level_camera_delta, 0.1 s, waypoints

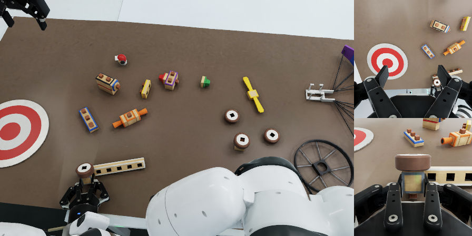R -277 832 261, -16 36 92, 99 1 17, 32. L -394 521 571, 0 100 -3, 99 -1 -15, 88. Camera 859, -1 87 49, 100 1 0

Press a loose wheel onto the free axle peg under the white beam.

R540460470483501505468
